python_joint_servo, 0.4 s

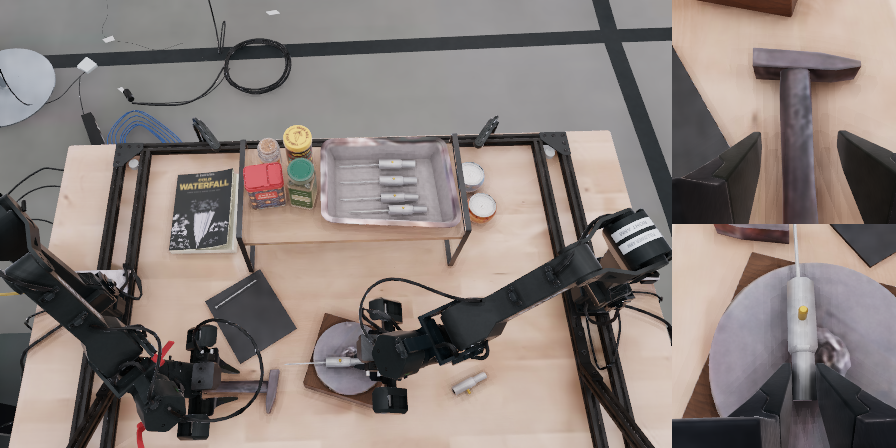R joints 20 107 63 -9 13 16, -116 -16 69, 2 62 -78, 100 -2 2, 12. L joints -48 81 22 1 -30 -38, -146 216 36, 0 -69 -73, -100 2 -2, 41. Camera -296 31 1046, 42 -1 -91, -3 -100 0
right.servo_j([0.351, 1.876, 1.099, -0.154, 0.234, 0.275])
right.gripper.move(0.012)
left.servo_j([-0.846, 1.417, 0.384, 0.019, -0.530, -0.661])
left.gripper.move(0.041)

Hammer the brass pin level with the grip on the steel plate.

right.gripper.move(0.000)
left.servo_j([-0.823, 1.566, 0.352, 0.207, -0.522, -0.646])
left.gripper.move(0.036)
